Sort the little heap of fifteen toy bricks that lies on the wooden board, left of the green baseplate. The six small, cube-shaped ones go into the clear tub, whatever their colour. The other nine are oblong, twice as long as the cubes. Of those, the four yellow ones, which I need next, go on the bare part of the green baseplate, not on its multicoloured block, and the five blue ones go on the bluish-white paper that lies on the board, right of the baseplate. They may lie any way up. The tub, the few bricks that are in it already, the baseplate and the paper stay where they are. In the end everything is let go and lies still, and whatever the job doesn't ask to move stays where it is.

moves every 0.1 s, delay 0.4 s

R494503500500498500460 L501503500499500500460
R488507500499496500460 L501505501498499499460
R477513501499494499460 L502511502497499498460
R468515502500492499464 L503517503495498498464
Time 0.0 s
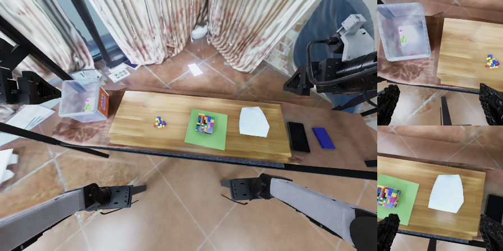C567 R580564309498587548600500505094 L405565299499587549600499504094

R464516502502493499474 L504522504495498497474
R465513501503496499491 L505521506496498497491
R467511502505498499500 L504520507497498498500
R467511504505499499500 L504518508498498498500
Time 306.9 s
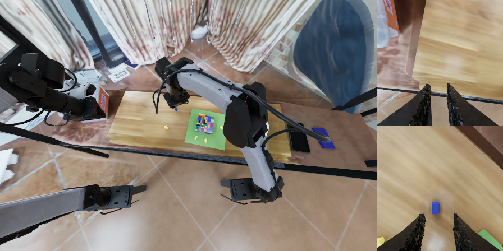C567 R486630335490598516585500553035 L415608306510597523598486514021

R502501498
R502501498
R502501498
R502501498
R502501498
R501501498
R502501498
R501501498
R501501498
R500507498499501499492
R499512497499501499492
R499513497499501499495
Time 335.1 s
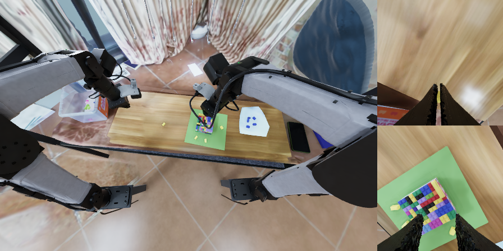C567 R522615317484598513568501573040 L429621327509599508542504409006

R471512494497500494500 L472471521508482492495
R470513494497500494500 L472478519506482491495
R473514494497500494500 L474483518504483491495
R472517493498500494500 L472486517503482491495
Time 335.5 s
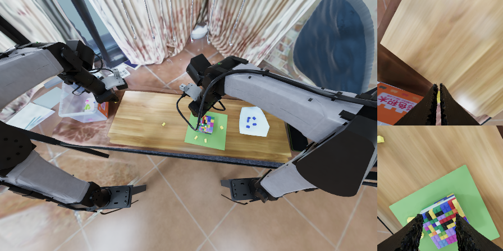C567 R509615316483598513565502576040 L416616332512598517557508418006

R472518493498500494500 L471487517503481491495
R473519494498500494500 L474487516504482491495
R472522495498500494500 L472487516504482491495
R473524495498500493500 L471487518505482491495
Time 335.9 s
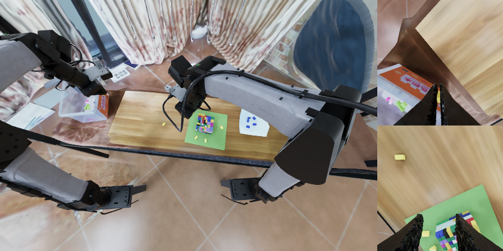C567 R497615315482598511562503579040 L404611338512596525571510430006

R475524495498500493500 L473487519505483491495
R478525494498500493500 L475488517505483491495
R484525494499500493500 L480488515504484491495
R488524495499500494500 L485488513504485492495
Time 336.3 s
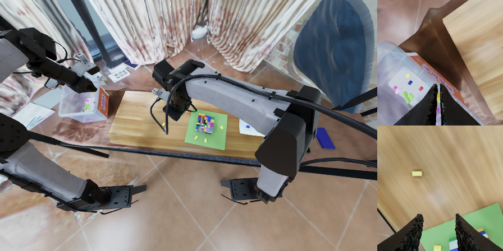C567 R485618314481598510559503581040 L392611343512595529583507444006

R491523496499501494500 L489488511504487492495
R495519498499501494500 L496488508503490493495
R496519498499502494500 L497488509503494495495
R498519497499502494500 L497488509503496496495
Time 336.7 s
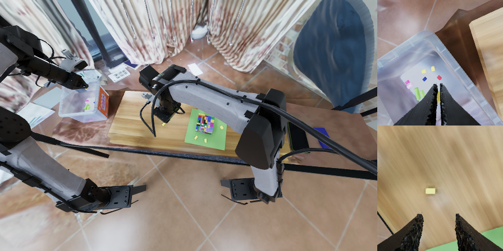C567 R476622313481598509556503583040 L381611347511593534591505458006

R499520496499502493500 L497489508503497496495
R499521496499502493500 L496489507502498496495
R499520497499502493500 L496489506502498496495
R499520497499503493500 L497489507502499496495
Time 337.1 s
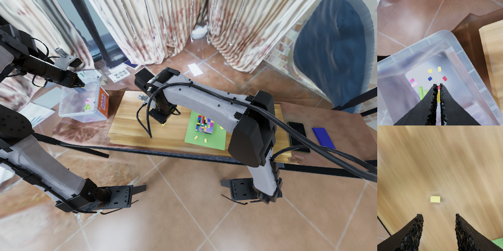C567 R472623313480598509555503584040 L378611348510593536594503465006

R501519497499503494500 L499490505502499496495
R503519496499503493500 L502490504502500497495
R505518496499502493500 L505490502502500497495
R505518497499502493500 L506490502502500497495
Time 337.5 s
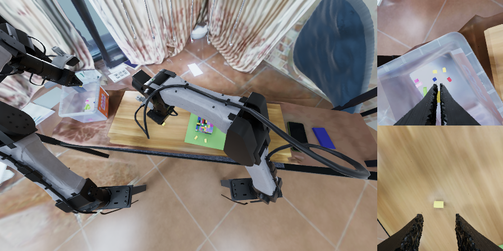C567 R469625313480598509555503584040 L374610350510593536594502467006

R506517497499502494500 L506489503503500497495
R506517497499502494500 L505489503503500497495
R506516497499502494500 L505489504503500497495
R506516497499502494500 L505489503503500497495
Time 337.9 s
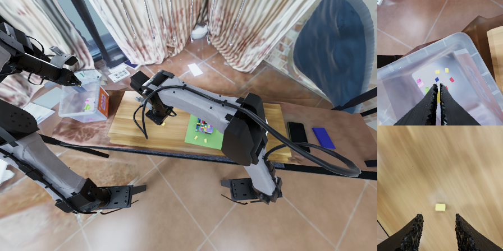C567 R469625312481598509555503583040 L373611351511593536595502468006

R506517497499502494500 L505489503503500497495
R506516497499502494500 L505489504503500497495
R506517497499502494500 L505489504503500498495
R506517497499502493500 L505489504503500498495
R506516497499502494500 L505489504503500498495
R506516497499502494500 L505489503503500498495
R506516497499502494500 L505490503503500498495
R506516497499502494500 L505490503503500498495
R506516497499502494500 L504490503503500498495
R506516497499502494500 L505490502502500498495
R505516497499502494500 L504490502
R505513497499501495500 L504490502
R504507498500501497500 L504490503503500498495
R503502499 L504491503502500498495
R503501499 L504491503
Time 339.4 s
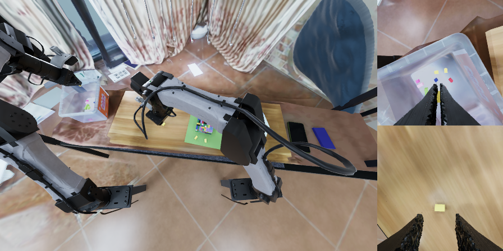C567 R469627312482598509556502583040 L373610351512593536595501468006

R502501499 L504491503
R502501499 L504492503
R502501499 L504494502
R502501499 L504494503
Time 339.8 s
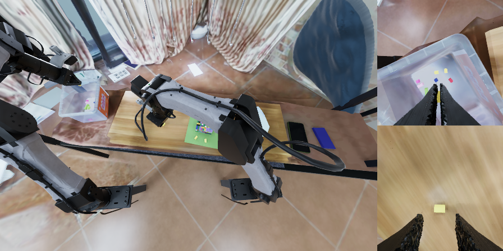C567 R469629312485598509556501583040 L373610351512592536595501468006

R502507498500500499492 L504502503
R503513497499500499492 L504510503
R502515497499500499495 L505526502
R499513500 L504534504503500499495
R495508503 L502520508506500500495
